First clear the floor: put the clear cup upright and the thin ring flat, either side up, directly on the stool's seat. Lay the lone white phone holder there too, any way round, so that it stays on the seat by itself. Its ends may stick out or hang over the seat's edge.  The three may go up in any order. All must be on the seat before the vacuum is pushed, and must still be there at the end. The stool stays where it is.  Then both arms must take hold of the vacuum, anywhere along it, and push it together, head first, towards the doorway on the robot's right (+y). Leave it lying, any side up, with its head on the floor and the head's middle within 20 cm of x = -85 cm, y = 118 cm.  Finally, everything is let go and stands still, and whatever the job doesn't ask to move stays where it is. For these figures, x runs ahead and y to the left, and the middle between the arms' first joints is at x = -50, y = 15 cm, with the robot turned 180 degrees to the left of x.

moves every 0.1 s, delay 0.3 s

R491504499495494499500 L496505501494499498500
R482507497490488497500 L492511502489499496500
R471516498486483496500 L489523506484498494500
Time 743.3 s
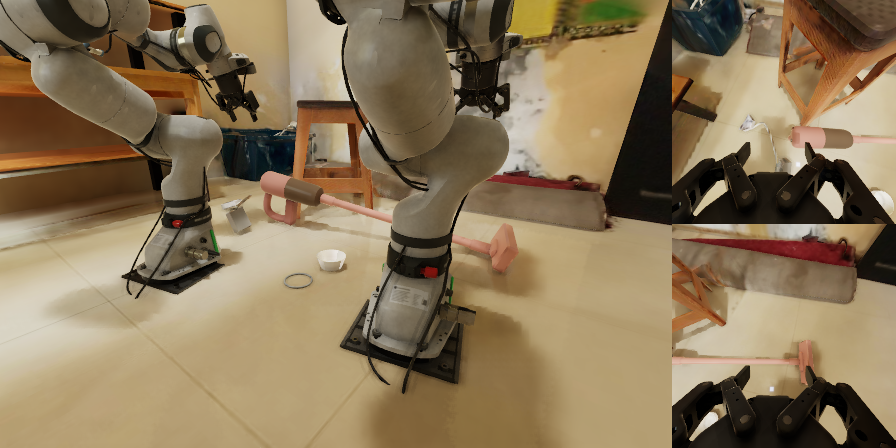C520 R592511463521588542591498458089e518462332 L419509541518589543592500461089e379459397

R465523499483480496500 L488530511481498492500
R473520499486484496500 L492524511484499494500
R474524500486485497500 L494527513484500494500
R474527500485485496500 L495530513484500493500
R477525499486486496500 L497526511486500493500
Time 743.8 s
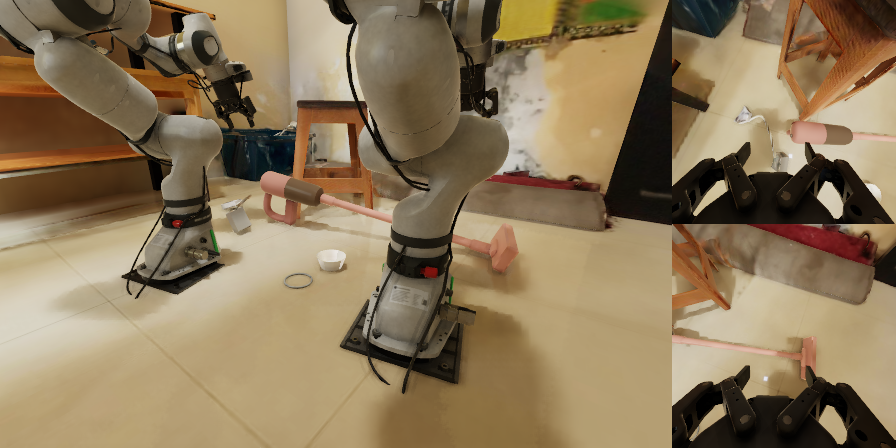C520 R584516463518592535596492472089e520461331 L415517542522592533593491464089e379454402

R474528500486486496500 L496530512485500493500
R472530500485485496500 L496532512485500493500
R474528499486486496500 L498529512486500493500
R472530499485485496500 L496532512486500493500
R470531499485485496500 L495533512486499492500
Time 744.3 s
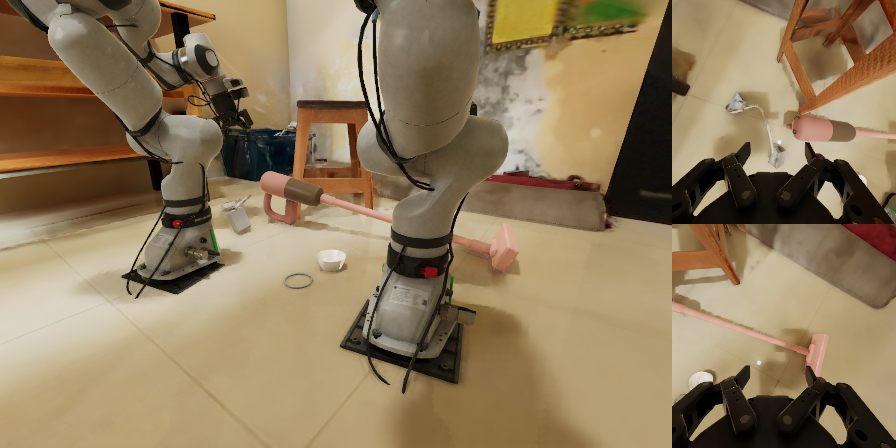C520 R574525463516596525599486490089e525458333 L411529545527595517593480469089e380444416

R472528499486486496500 L495530512487499493500
R470529498486485496500 L494532512487499493500
R469530497485485496500 L493534512487498493500
R471528497486486496500 L493531511488498493500
R469529496486485496500 L493533510488498493500
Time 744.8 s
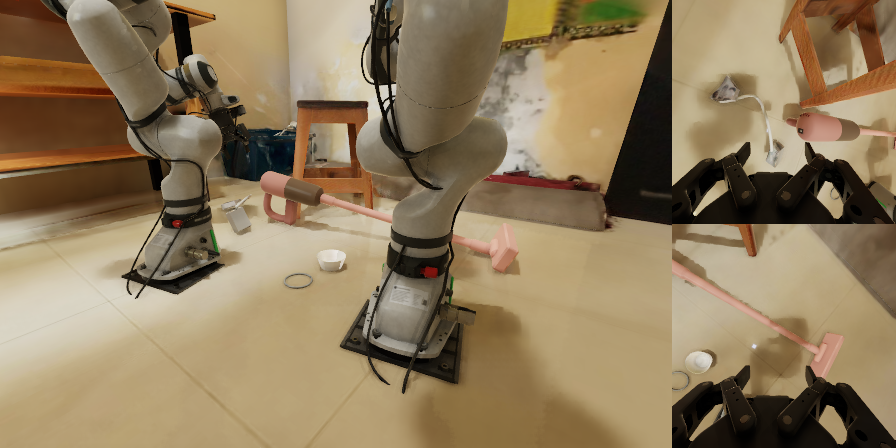C520 R563536463517598513598482509089e531452338 L408543547533594503592468476089e381437433

R467530496486484496500 L493533510488498493500
R469527496487486497500 L495529510489499494500
R467527495487485497500 L496527510490499495500
R464528495488484497500 L498525510491499495500
R466524496489485498500 L500521509493499495500
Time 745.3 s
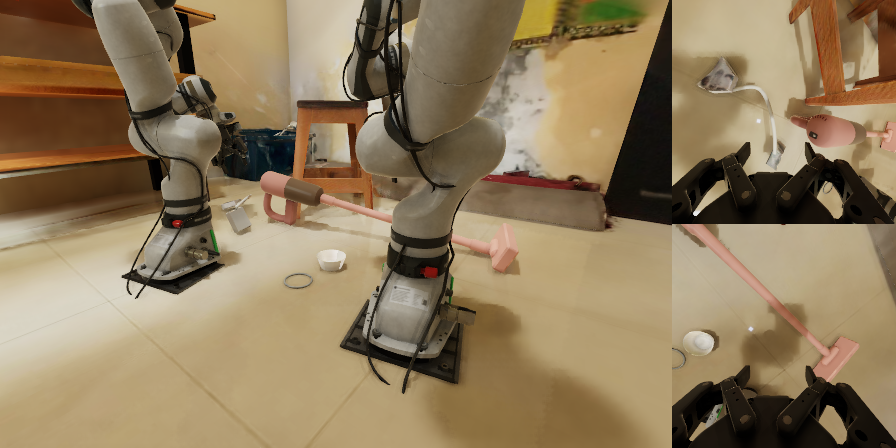C520 R552547461521598501593479529089e535446346 L404556549540591492590459485089e385434451

R463525495489484498500 L502519507494499496500
R462526494489484498500 L504517506495500496500
R464523496490485498500 L506513505496500496500
R462524494490484498500 L506506505497500497500
R460525493489483498500 L505501505498500497500
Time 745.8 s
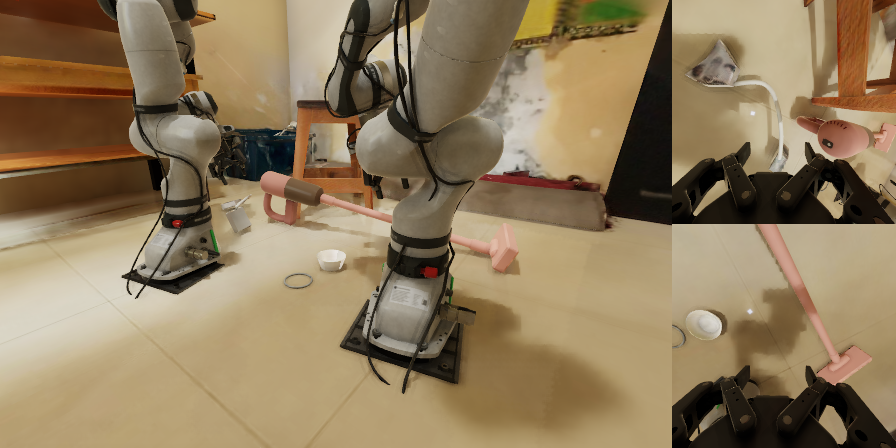C520 R541557457527596492585480549089e538440355 L401567550543589484589455491089e389434466

R463523493490485499500 L505496505499501497500
R461524492490484499500 L505494504500501497500
R459525491490484499500 L505494504500501497500
R462523492490485499500 L505494503500500497500
R460525491490484499500 L505494503500500497500
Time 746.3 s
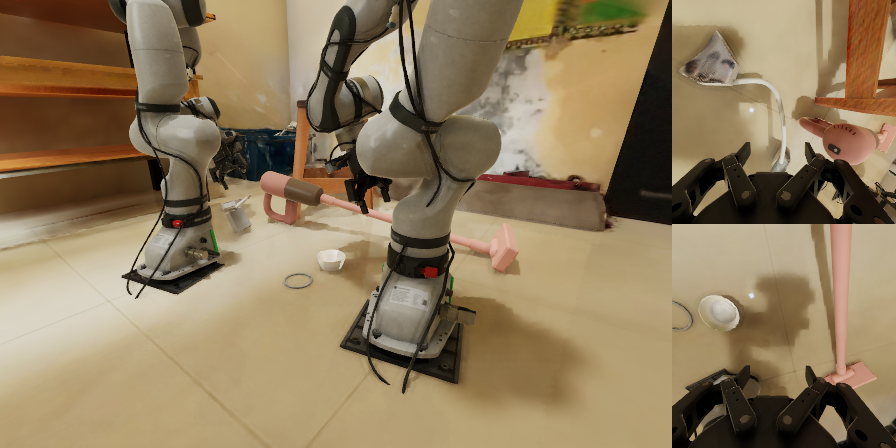C520 R529566452534593487573483567089e538436367 L402570550544588482589454493089e391435472

R459527490489483499500 L505494503500500497500
R462526491490484499500 L505494503500500497500
R465525492491485498500 L506495503500500497500
R469523495492486498500 L505495502
R473521497493488498500 L503497501
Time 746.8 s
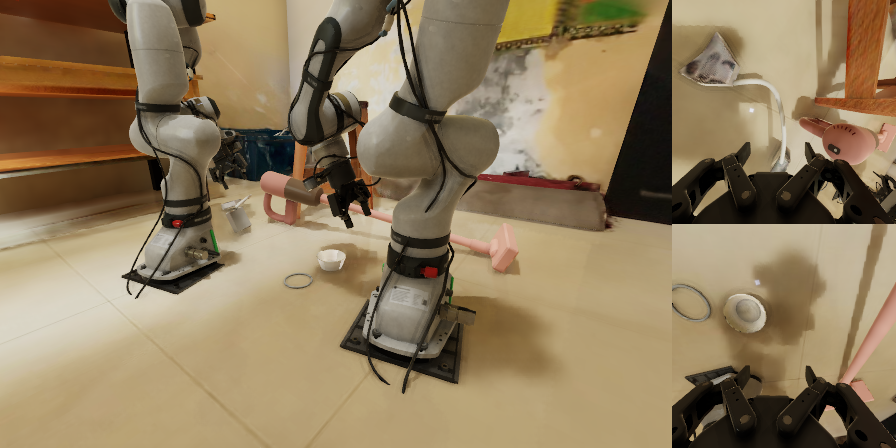C520 R517574447539591484558489581089e535434379 L402570551544588482589454493089e391435472

R476519499494490498500 L502498501
R481514501496493499500 L502498501
R484512502497495499500 L502498501
R486510502498496499500 L502498501
R488510502499496499500 L502499500
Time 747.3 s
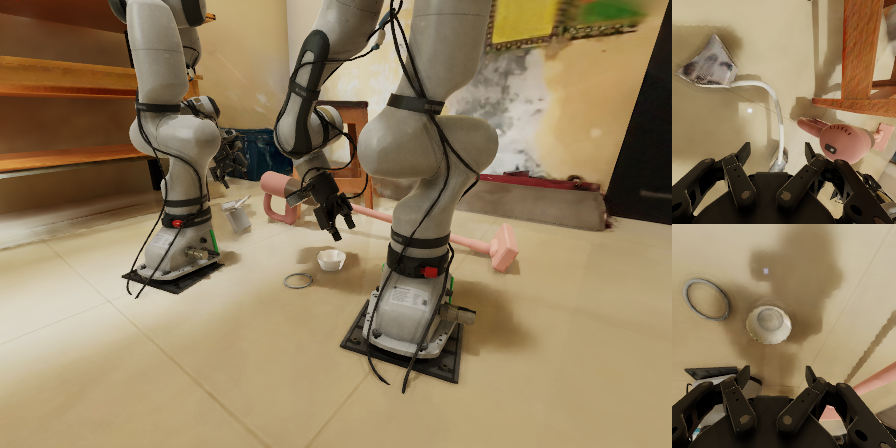C520 R508582444544588482543496590089e531434393 L402569551545587482588453493089e391435472

R488509502499496499500
R488509502499496499500
R488509502499497499500
R489509503499497499500
R491507503
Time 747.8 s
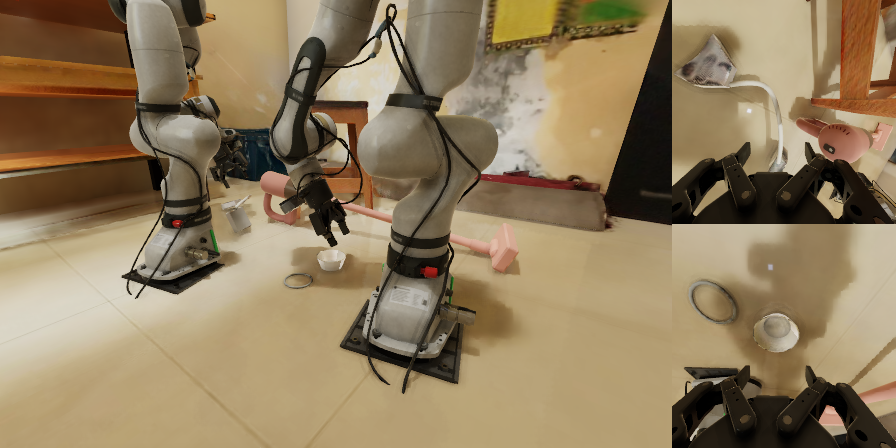C520 R505585443546587481538500592089e529435400 L403569551546587482588452493089e391435472

R493504503
R494502504
R495501504
R495501504
R496501504
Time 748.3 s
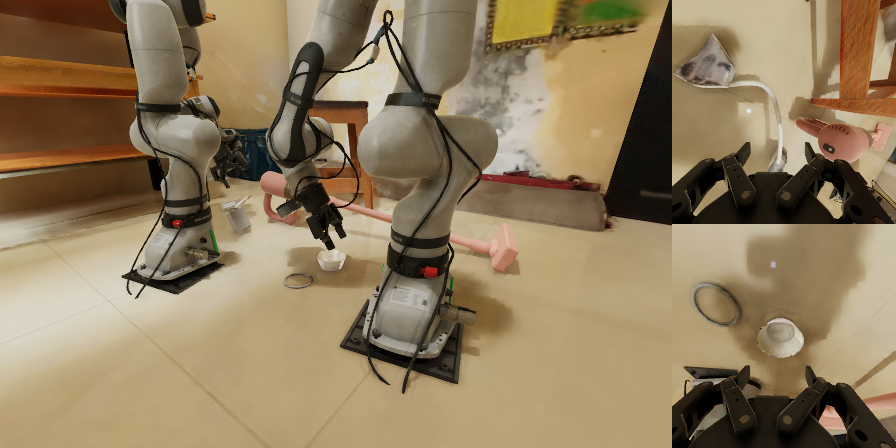C520 R504587442546586480536502593089e528435404 L403569551546587482587452492089e391435472

R496501504
R496501504
R503512500 L504508498
R509523497 L508516495
R510523495 L508516495
R507529496 L510522494
R503529499 L510525494
R500527502 L509524495
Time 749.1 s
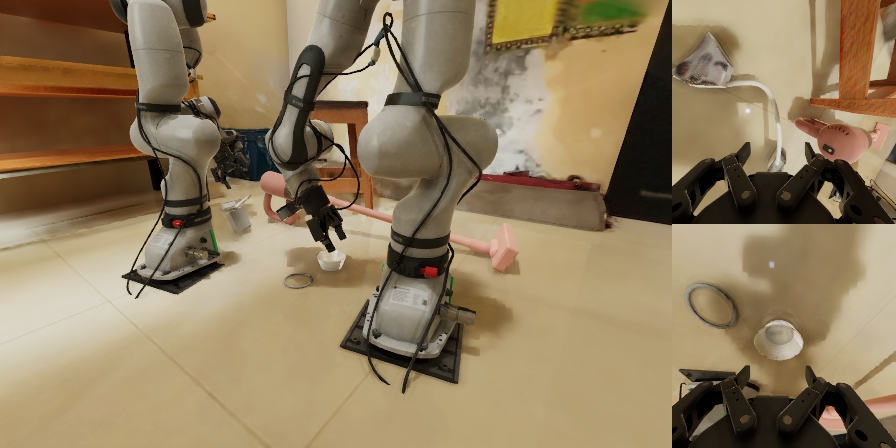C520 R504590442547586482535501594089e527436407 L404570551547586481587451493089e392435473

R494521503 L509523495
R490515506 L508521495
R487510508 L507518496
R488507509 L505516496
R490505508 L505514497
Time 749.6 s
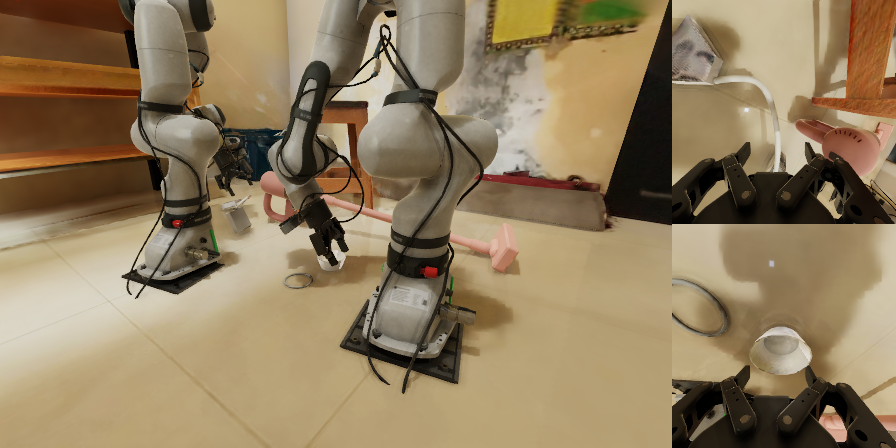C520 R505598441547586482534501594089e525439416 L408577549547586480587451493089e395436478

R491503507 L504513497
R492502507 L504513497
R492501506 L505513496
R495500505 L503511496
R498500504 L502508497
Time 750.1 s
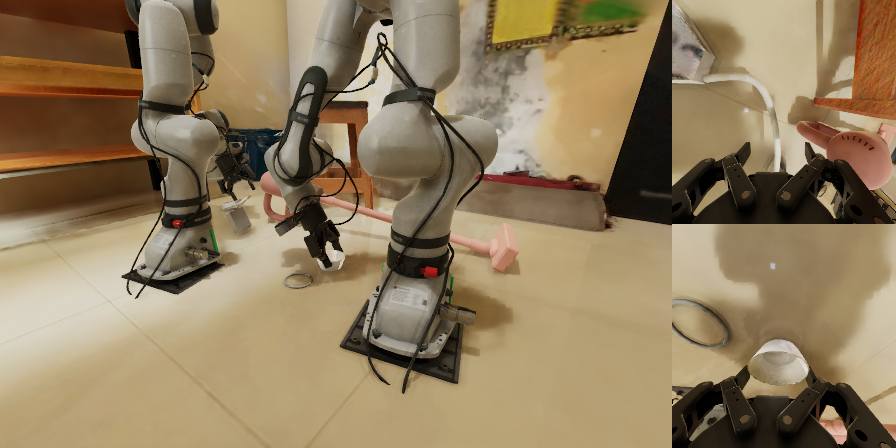C520 R501600442546587481535502594089e524441420 L410581548547586480587451493089e397437481

R500500504 L501506498
R501499504 L500504498
R502499504 L500504498
R502499503 L500504498
R502499503 L500504498
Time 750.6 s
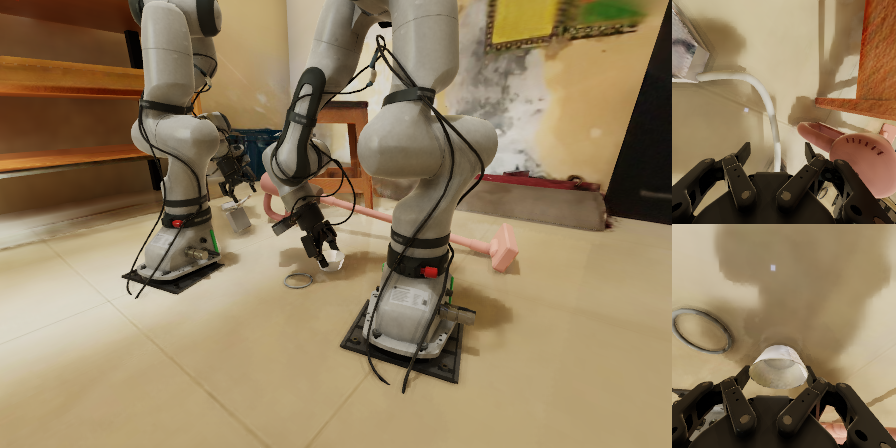C520 R499601443545587481535502594089e524442421 L411583548547586480587451493089e398438482

R502499503 L500504498
R502499503 L500504498
R502499503 L501503498
R502499503 L501501498
R502499502
R501499501 L499498500
L499497500
L499497500
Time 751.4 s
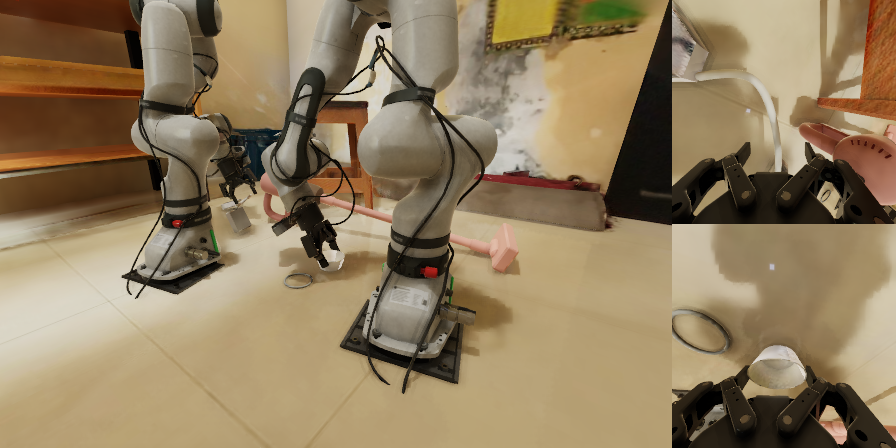C520 R499600443546587482535501594089e523442422 L411585548546587481588452492089e398438482

L499497500
L499497500
L499497500
L499497500
L499497500
L500497500
L501497499
L501498499
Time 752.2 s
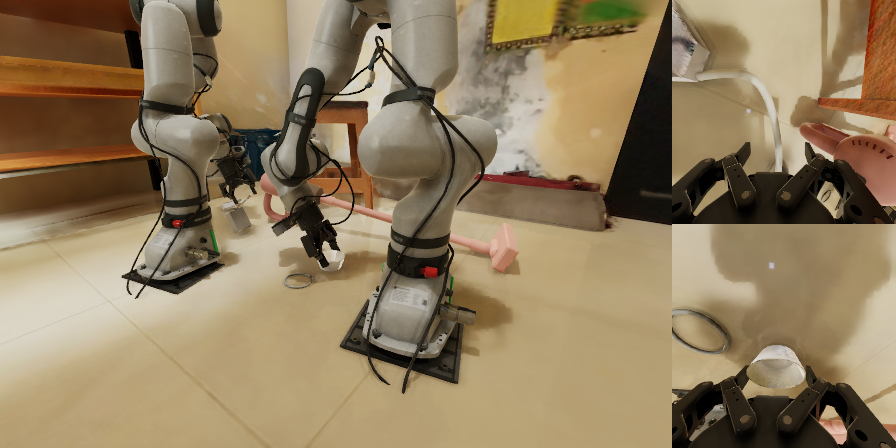C520 R499600444547586482535501594089e523442422 L411585548546587481588452493089e398438482

L501499499
hold
hold
hold
R500500500501500500479 L500500499500499500460
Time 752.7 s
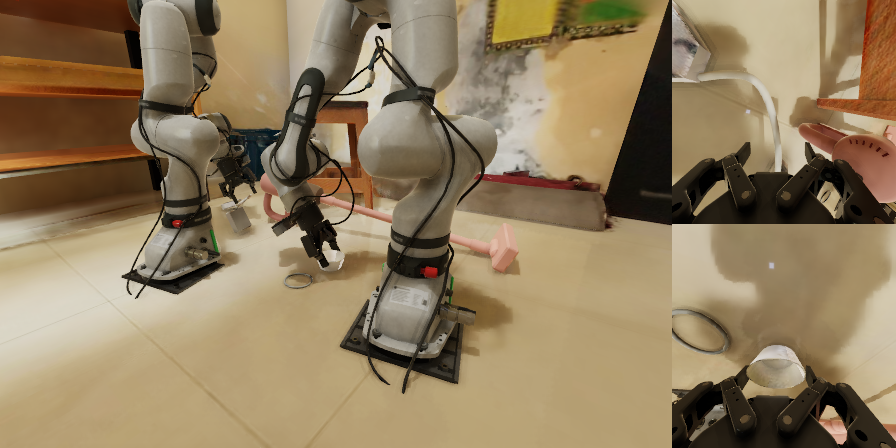C520 R499600444547586482535501594089e523442422 L411584548546587482587452493089e397437481

R500500500501500500479 L500500499500499500460
R500500500500500500482 L500500499500499500460
R501500500500500500485 L500500500500500500460
R501500500500500500485 L500500500500500500460
R501500500500500500485 L500500501500500500460
L500500501500500500460
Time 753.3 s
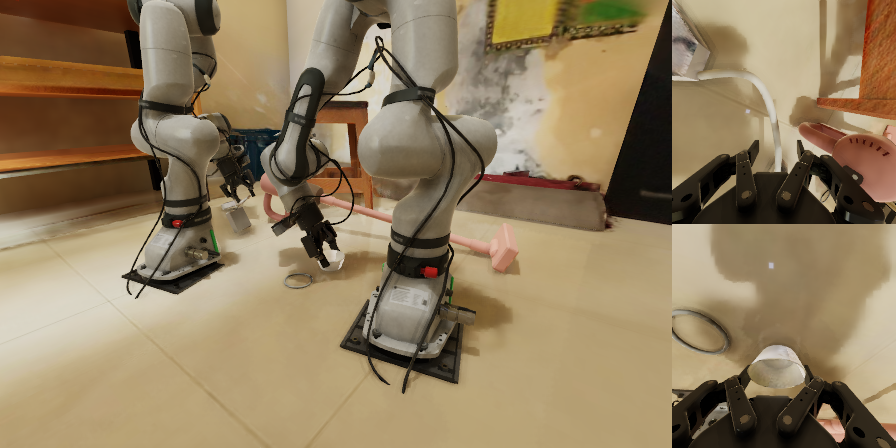C520 R499600444547586482535500594083e523442422 L411584547546587482587452493061e397437481

L500500501500500500463
L500500501500500500473
L500500501500500500483
L500500501500500500487
L500500501500500500487
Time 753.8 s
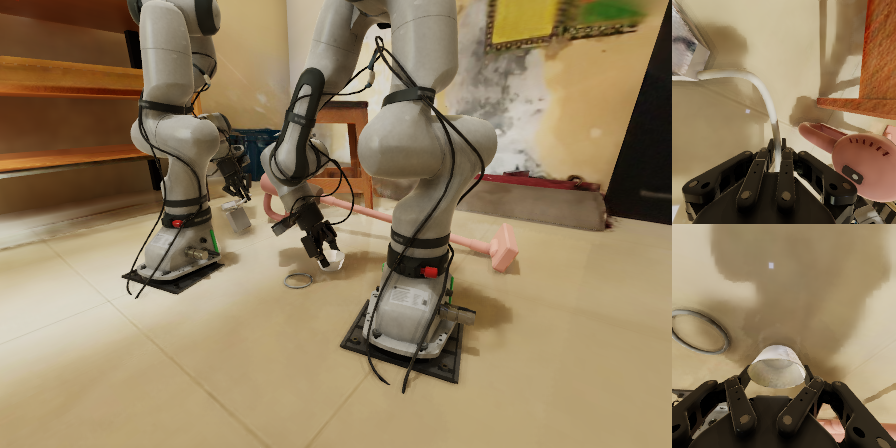C520 R499600444547586482535500594083e523442422 L411584547546587482587452493015e397437481

L500500501500500500487
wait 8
R500484501500499500490 L500492501
R500469503500497500490 L500484501
R499458513500494500490 L500479501
R497452523500491501490 L499476499499499500490
R496451530499489501490 L497476497498498501490
R496463523498492502490 L496481495497498501490
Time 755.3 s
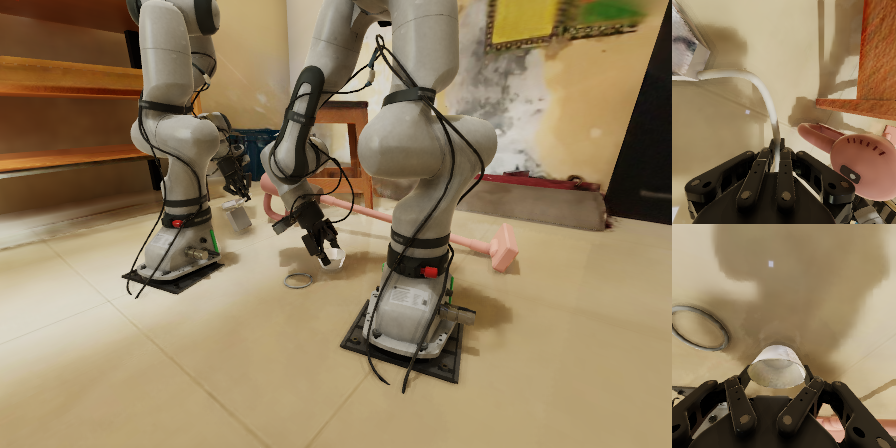C520 R500598444548586482534500594083e524441420 L411583548547587483587452492012e397437480

R496467524497493502490 L496487493497499501490
R495469525497493501490 L496493492496500501490
R495466530496492501490 L496496491496500501490
R494472525497493501490 L496498491496500502490
R494470527497493501490 L496498492497500502490
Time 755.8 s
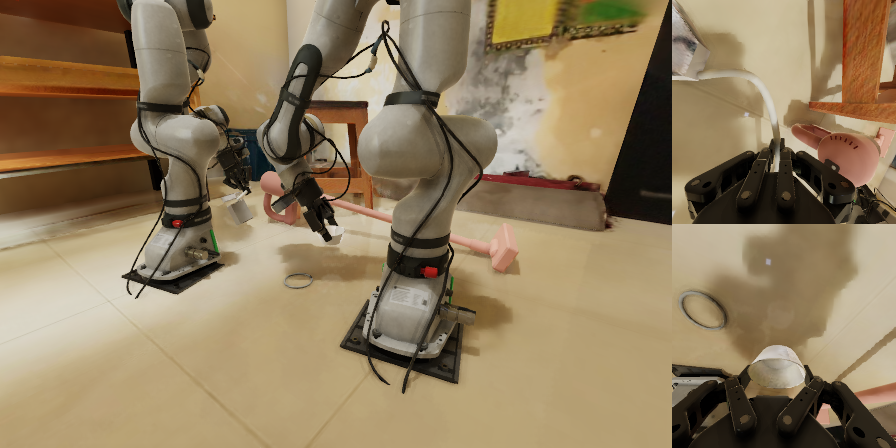C520 R500584454550586489523499597083e526437409 L412577550548587485587451493012e395436475

R496468529497492501490 L496498492497500502490
R496465534498491501490 L496498492497500502490
R497470529498492501490 L496498492497500502490
R497469530498492501490 L496498492497500502490
R497467530498491500490 L496498492497500502490
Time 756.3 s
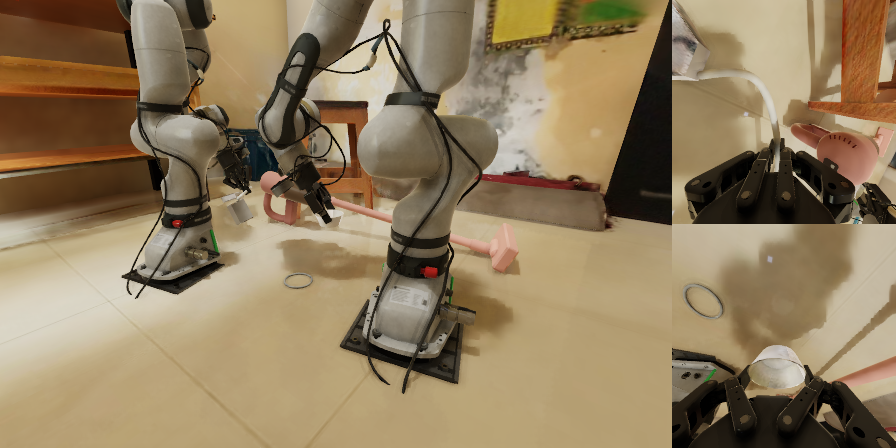C520 R499574464552585491515501599083e528436407 L412577550548586485587451493012e394435475

R497463533498491500490 L496498492497500502490
R497469527498493501490 L497498493
R497467528499493501490 L498498494
R498466529499492501490 L499498496
R497462531499491500490 L500499497
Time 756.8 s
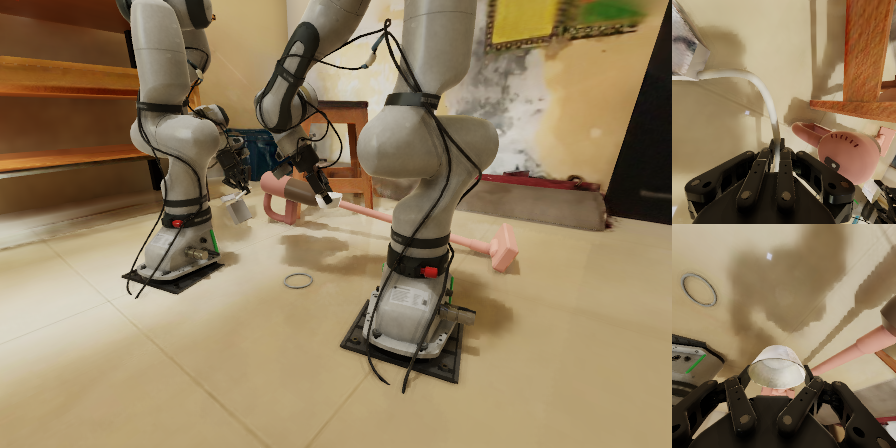C520 R498563475553585496505502600083e528436405 L411577549547587483587452494012e394435475

R497468525498492501490 L500499498
R497466525498492501490
R497464526498492501490
R498460530499492500490
R497467524499493501490
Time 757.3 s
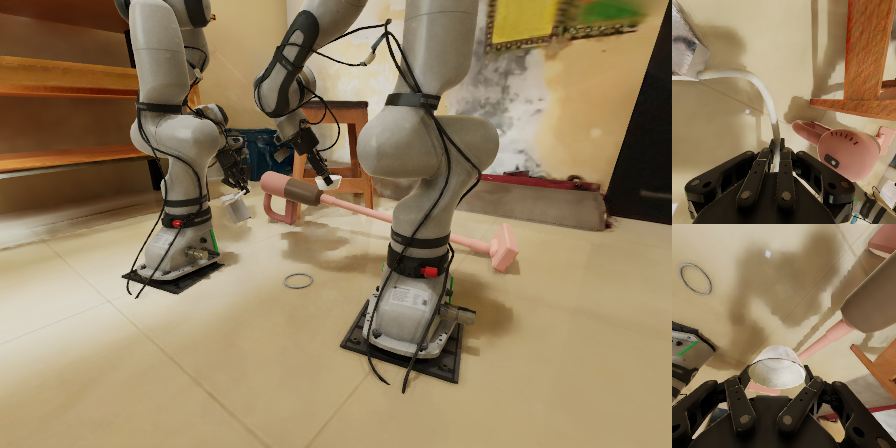C520 R498551485553585500497502600083e529435404 L411576548546587483588452494012e394435474

R497466524499493501490
R497464525498492501490
R497460527499491501490
R497466523499493501490
R498465523499493501490
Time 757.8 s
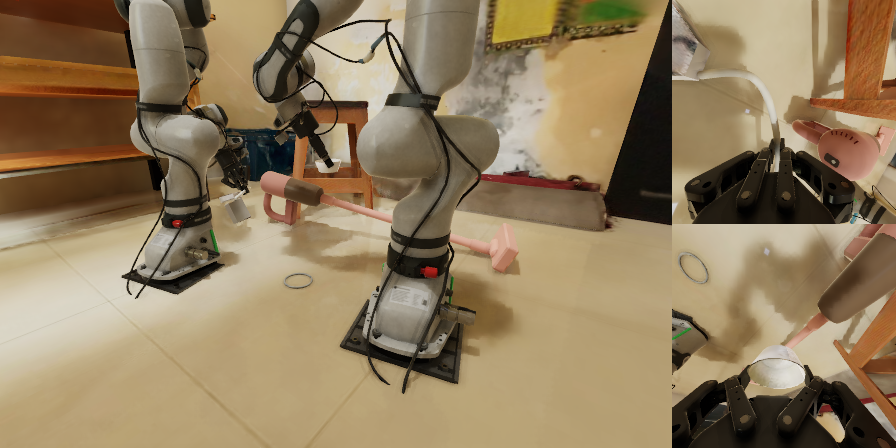C520 R497539493553585505489501599083e530435404 L410576548546587483588452494012e394435474

R498463524499492501490
R498459527499491501490
R497466522499493501490
R497465522499492501490
R497464523499491501490
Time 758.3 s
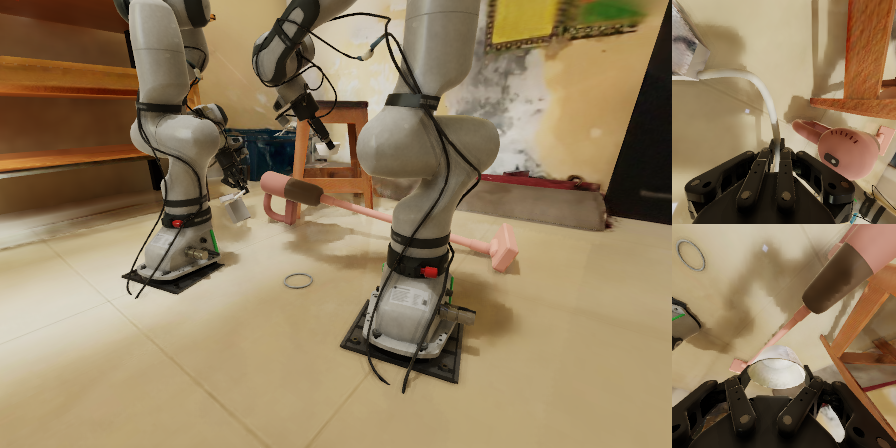C520 R497526502553584510481500598083e530435403 L410576548547587483588452495012e394435474

R498460526499490501490
R498467522498492501490
R498466524498492502490
R497466526498491502490
R497463530499490502490
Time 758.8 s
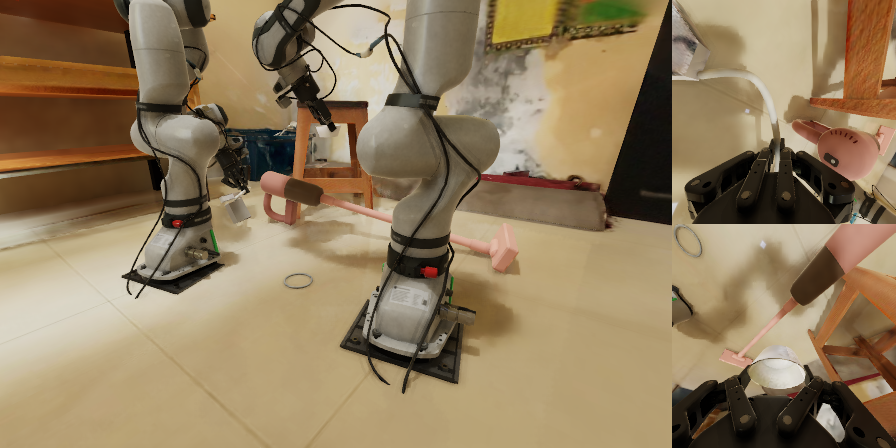C520 R498513510552584516473499596083e531435404 L411576548546587482588452494012e394435474

R496470525499492501490
R496471528498491501490
R495471531498490501490
R495468536498489502490
R495475531498491502490
